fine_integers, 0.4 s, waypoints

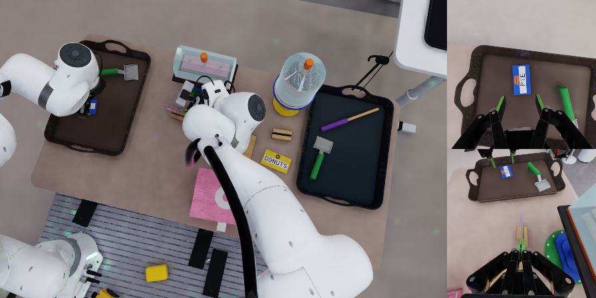R 541 126 63, 7 63 -77, 99 -12 0, 4. L 504 463 67, -4 32 -95, 99 17 1, 73. Camera 232 -73 1048, 21 5 -98, 22 -98 0
54090,12566,6273,-19416,-17212,-6976,447,50407,46323,6732,-18521,-22049,-3249,7316

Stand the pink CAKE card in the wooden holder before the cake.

54096,12574,6277,-19414,-17210,-6971,0,50725,47092,6188,-18260,-21934,-3249,7303
